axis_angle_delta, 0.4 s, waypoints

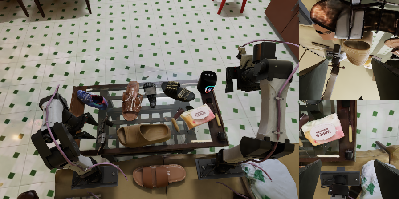R 269 -356 308, 46 -1 -89, -1 -100 1, 87. L 188 307 128, -20 -41 -89, 98 -6 -19, 73. Camera -134 48 964, 50 -3 -87, -7 -100 -1

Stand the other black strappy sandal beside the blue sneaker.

right position: 0.0 0.0 0.0; rotation: -0.49 0.49 -0.72 0.1; gripper: 8.7
left position: -0.9 -2.4 -5.3; rotation: 0.03 -1.00 0.09 1.8; gripper: 7.4
